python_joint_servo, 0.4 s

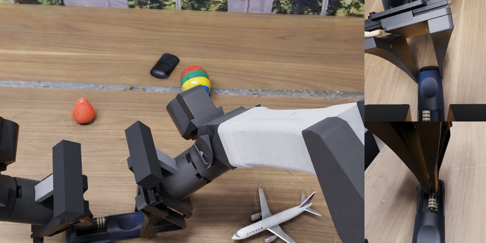R joints 36 118 76 -24 -48 -61, 293 82 15, -22 76 -61, 96 29 1, 39. L joints 2 77 36 -24 46 78, 273 169 45, 32 -71 -63, -95 -19 -26, 6. Camera -121 1 704, 67 4 -74, 6 -100 0
right.servo_j([0.622, 2.059, 1.318, -0.420, -0.839, -1.064])
right.gripper.move(0.039)
left.servo_j([0.043, 1.350, 0.630, -0.423, 0.810, 1.355])
left.gripper.move(0.006)

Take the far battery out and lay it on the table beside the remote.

right.servo_j([0.622, 2.059, 1.318, -0.421, -0.840, -1.067])
right.gripper.move(0.000)
left.servo_j([0.064, 1.711, 1.079, -0.863, 0.912, 1.660])
left.gripper.move(0.001)
